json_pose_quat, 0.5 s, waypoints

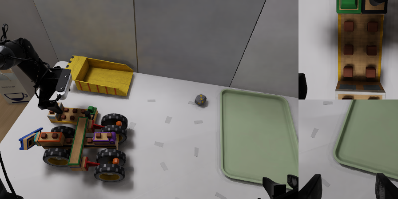R 195 -242 215, 67 23 -70, 32 -95 0, 51. L 378 385 93, 7 -23 -97, -99 -17 -3, 89. Camera -20 -9 693, 61 14 -78, 22 -97 0
{"right": {"position": [0.195, -0.242, 0.215], "rotation": [0.061, -0.910, -0.150, -0.381], "gripper": 0.051}, "left": {"position": [0.378, 0.385, 0.093], "rotation": [0.066, 0.757, -0.642, 0.102], "gripper": 0.089}}

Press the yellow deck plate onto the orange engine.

{"right": {"position": [0.195, -0.241, 0.215], "rotation": [0.062, -0.911, -0.150, -0.380]}, "left": {"position": [0.369, 0.382, 0.077], "rotation": [0.077, 0.751, -0.648, 0.100]}}
